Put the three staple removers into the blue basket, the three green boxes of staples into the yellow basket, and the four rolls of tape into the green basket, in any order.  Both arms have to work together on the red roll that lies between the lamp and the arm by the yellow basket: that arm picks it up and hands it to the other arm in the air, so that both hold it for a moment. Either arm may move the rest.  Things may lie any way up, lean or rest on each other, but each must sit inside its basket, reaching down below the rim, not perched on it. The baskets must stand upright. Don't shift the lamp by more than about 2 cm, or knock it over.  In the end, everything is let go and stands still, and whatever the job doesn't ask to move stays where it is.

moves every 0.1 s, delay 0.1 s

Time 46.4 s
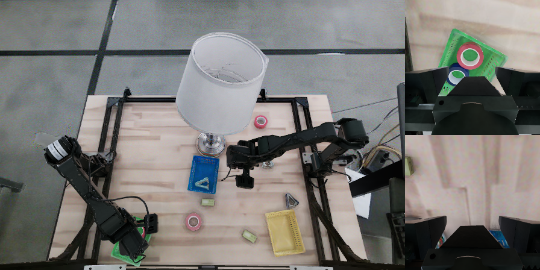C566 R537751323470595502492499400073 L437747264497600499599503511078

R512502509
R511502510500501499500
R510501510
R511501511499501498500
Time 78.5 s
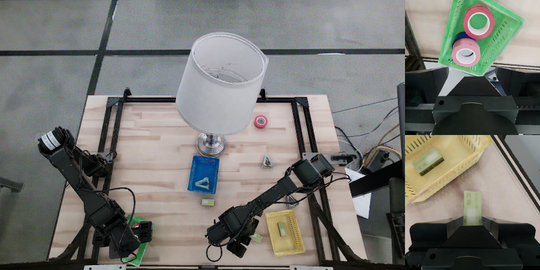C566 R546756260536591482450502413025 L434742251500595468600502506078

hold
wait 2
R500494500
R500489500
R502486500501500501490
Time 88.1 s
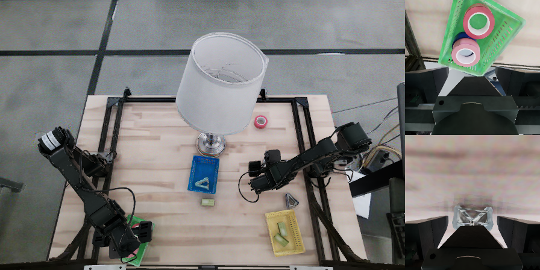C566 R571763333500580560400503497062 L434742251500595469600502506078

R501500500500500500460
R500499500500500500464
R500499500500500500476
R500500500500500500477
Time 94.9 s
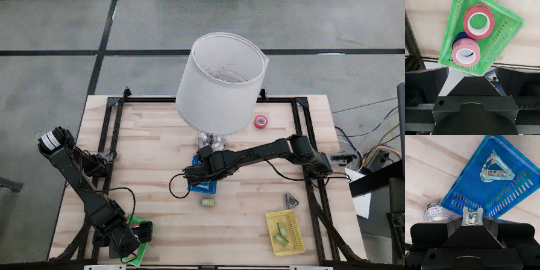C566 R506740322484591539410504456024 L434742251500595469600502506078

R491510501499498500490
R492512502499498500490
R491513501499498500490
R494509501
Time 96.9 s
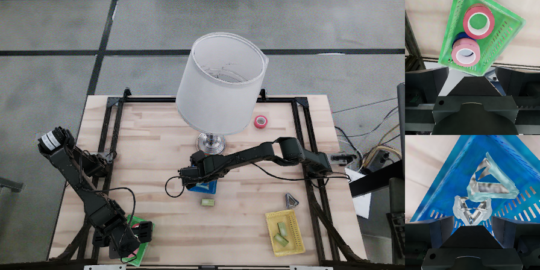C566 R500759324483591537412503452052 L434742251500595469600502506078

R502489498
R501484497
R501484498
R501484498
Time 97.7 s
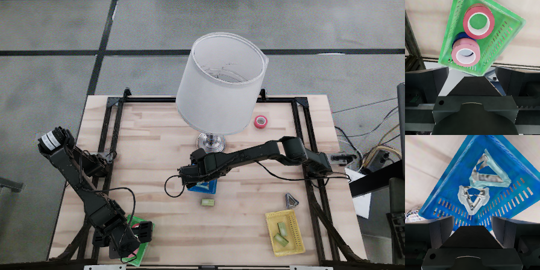C566 R501749323483591537412503452052 L434742251500595469600502506078

R504486497500500500516
R504484497499501501510
R503490498
R501496500
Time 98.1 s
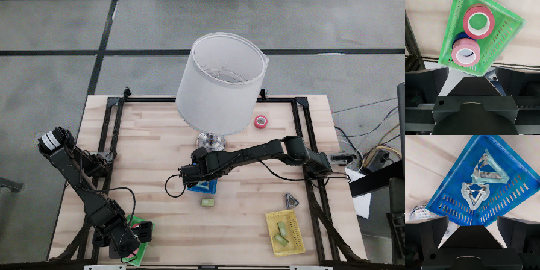C566 R502745322483591537412503452068 L434742251500595469600502506078

hold
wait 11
R500500500500499499500
R502500498500497499500
R504499497500495498500
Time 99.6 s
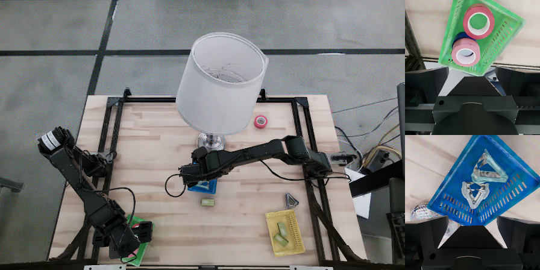C566 R503744322483592536412503452068 L434742251500595469600502506078

R507500496500492497500
R509499494499490496500
R511499492499488495500
R513499491499485494500
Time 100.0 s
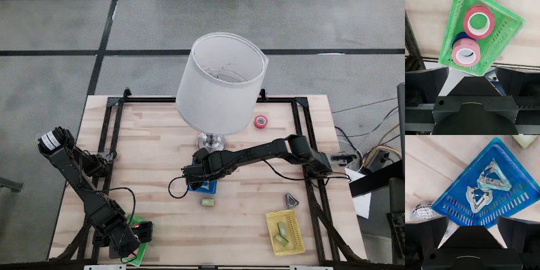C566 R505743320483593533418506442068 L434742251500595469600502506078

R515499490498483493500
R518500489498481493500
R519499488498479493500
R522500488498477493500
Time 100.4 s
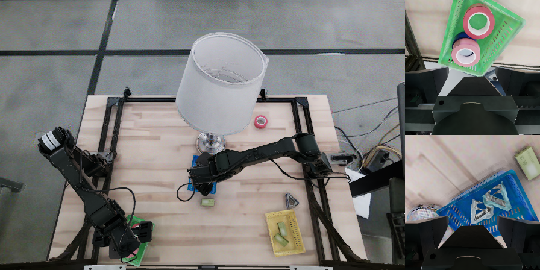C566 R512743316485595527435511424068 L434742251500595469600502506078

R524500487497476493500
R525500487497474493500
R526500487497473493500
R528501487496472494500
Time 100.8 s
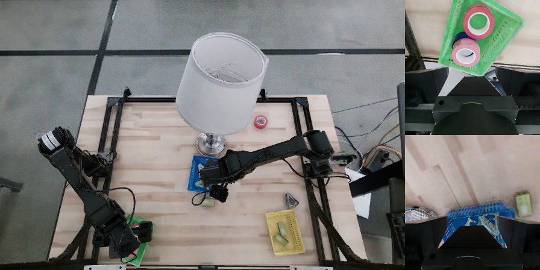C566 R521742311486598517466511407068 L434742251500595469600502506078

R531502486496471494500
R532502487496470495500
R533502487495469496500
R533503487495469496500
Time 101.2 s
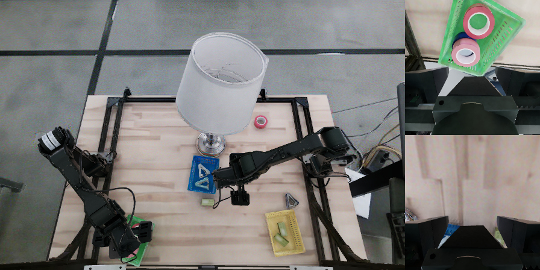C566 R533742306489599505506506400068 L434742251500595469600502506078

R534504487495468497500
R534505488495468498500
R535506489494468498500
R535506490494469499500
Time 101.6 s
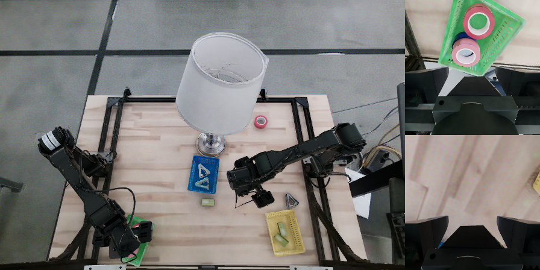C566 R547744302494600493548497412068 L434742251500595469600502506078

R535506491494470500500
R535507491494470501500
R534508492493471501500
R533508492493471501500
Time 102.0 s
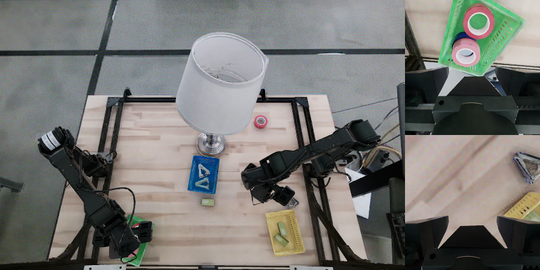C566 R560746298499598481579490440068 L434742251500595469600502506078

R531508493493473502500
R530508494493474503500
R529508495493475503500
R527508495493477503500
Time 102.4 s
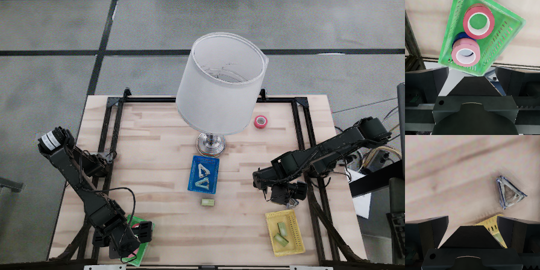C566 R572749296505596472596488474068 L434742251500595469600502506078

R525508496493478503500
R523508496494480504500
R521507497494483504500
R519507498495485503500
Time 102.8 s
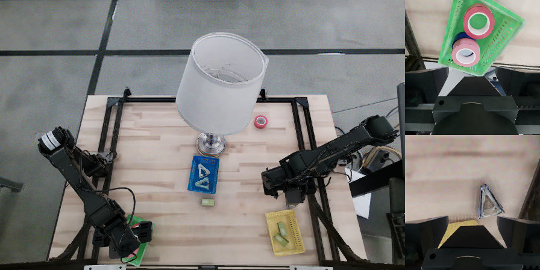C566 R582752294510593465600491504068 L434742251500595469600502506078

R516506498495486503500
R514505498496488503500
R510504499497491502500
R507503499498494501500
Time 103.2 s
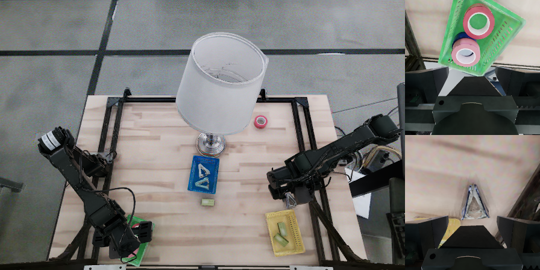C566 R588754293513591460597496522068 L434742251500595469600502506078

R504501499499496501500
hold
hold
hold
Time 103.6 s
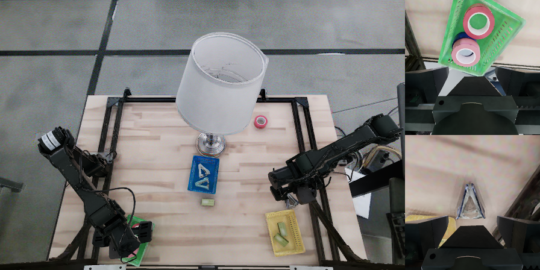C566 R590755293514591460596497526068 L434742251500595469600502506078

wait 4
R500505499
R500510497
R500514497
R500514497
R500514497
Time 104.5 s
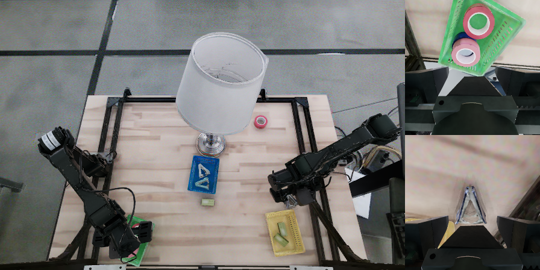C566 R590759292513591460596498527068 L434742251500595469600502506078

R501512497
R501511497
R500507499
R499503500500501500460
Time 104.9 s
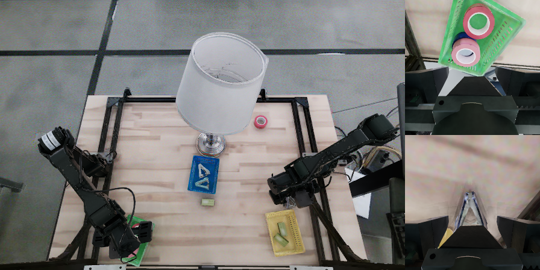C566 R590763291513590460596498527068 L434742251500595469600502506078

R500500500500501500460
R501500500500500500460
R500500500500500500465
R500500500500500500476
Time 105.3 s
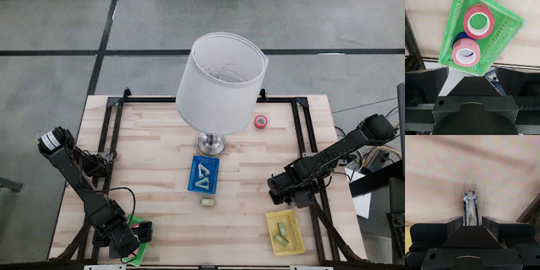C566 R590763291513590460596498527024 L434742251500595469600502506078

R500500500500500500478
R500499500500500500478
R500499501500500500478
R500496501
R499492501
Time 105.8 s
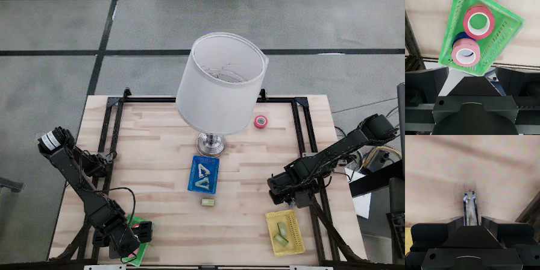C566 R590763291513590460596497526023 L434742251500595469600502506078

R497488502
R496486503
R495486503
R496490502
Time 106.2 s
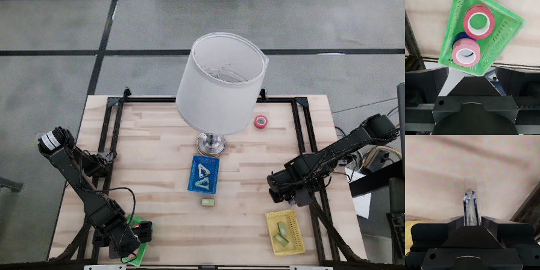C566 R589759292513591460596497526023 L434742251500595469600502506078

R494491501
R492490501
R494493501
R498498501
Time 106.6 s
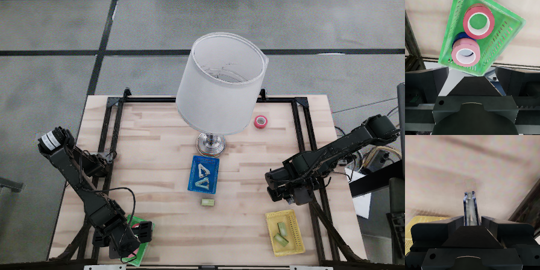C566 R586755292513590459596498526023 L434742251500595469600502506078

hold
hold
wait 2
R495499501500502500490
R490498503500503500490
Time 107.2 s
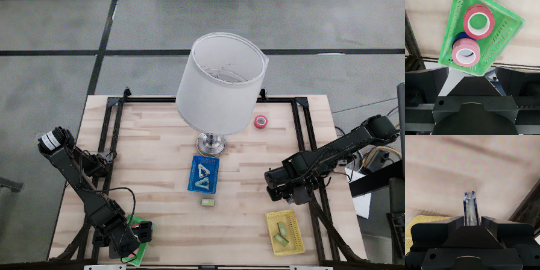C566 R586755292513590459596498526023 L434742251500595469600502506078

R486496504499506501490
R485496504498508502490
R485496504498508502490
R485496504498509501490
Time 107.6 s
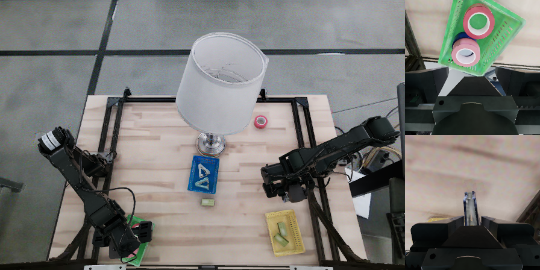C566 R581754294508590457598500518023 L434742251500595469600502506078

R489497503499506501490
R490497503498506501490
R488497503498508501490
R485496504498510502490
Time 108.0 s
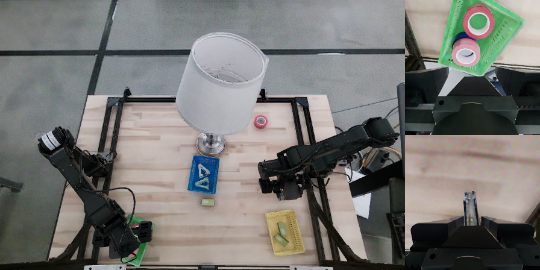C566 R576753295503589455600501509023 L434742251500595469600502506078

R485496504498509502490
R489497503499506501490
R489497503499507501490
R487496503498508501490
